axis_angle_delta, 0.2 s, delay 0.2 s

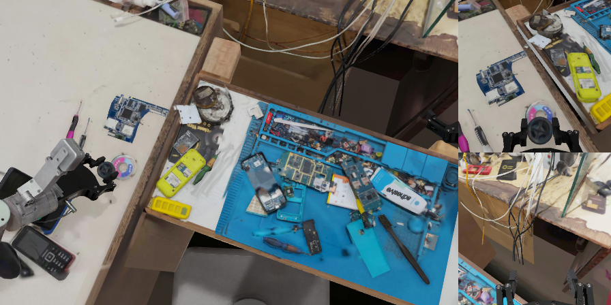R 459 -336 157, 79 21 -58, 27 -96 1, 70. L 342 333 63, 53 -52 -67, -70 -71 0, 35. Camera 155 71 985, 25 1 -97, 4 -100 0

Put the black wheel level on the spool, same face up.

left position: 1.2 -1.6 -1.4; rotation: -0.30 0.82 -0.49 0.4; gripper: 2.0
